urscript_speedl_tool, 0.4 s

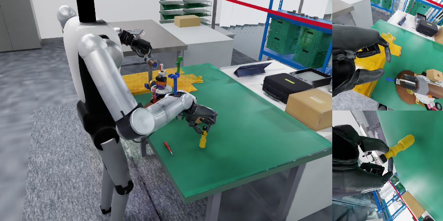R 169 674 958, 26 86 -44, 85 0 52, 14, tips 63 135 58, 40 128 140, 26 99 68, 2 107 72, -20 113 68. L -117 520 1523, 31 70 -65, -95 18 -26, 22, tips 49 -126 86, 7 -127 145, -8 -97 68, -29 -99 69, -49 -97 67. Camera 768, 0 51 86, 100 0 0

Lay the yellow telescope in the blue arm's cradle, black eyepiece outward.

speedl(in_tool([-0.017, 0.000, -0.024, -0.01, 0.01, 0.01]), a=5) # right
rq_move(255) # right
set_thumb([0.000, 0.000, 0.000]) # right
set_index([0.000, 0.000, 0.000]) # right
set_middle([0.000, 0.000, 0.000]) # right
set_ring([0.000, 0.000, 0.000]) # right
set_little([0.000, 0.000, 0.000]) # right
speedl(in_tool([0.000, 0.000, 0.000, 0.00, 0.00, 0.00]), a=5) # left
rq_move(189) # left
set_thumb([0.000, 0.000, 0.000]) # left
set_index([0.000, 0.000, 0.000]) # left
set_middle([0.000, 0.000, 0.000]) # left
set_ring([0.000, 0.000, 0.000]) # left
set_little([0.000, 0.000, 0.000]) # left
